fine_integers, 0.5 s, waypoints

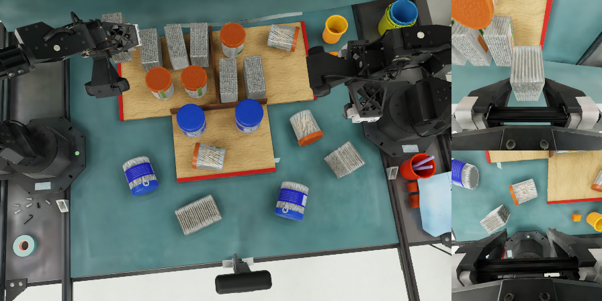R 6 -258 229, 1 7 -100, 100 -2 0, 66. L 232 238 161, 49 -3 -87, -2 100 -5, 45. Camera -236 12 930, 21 -1 -98, -10 -99 -1
584,-25819,22919,-22172,-21635,-780,6649,23185,23844,16122,-431,26306,-553,4528

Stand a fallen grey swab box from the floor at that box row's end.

579,-25836,22919,-22155,-21638,-795,6680,24006,23782,6991,-7,26292,103,2362
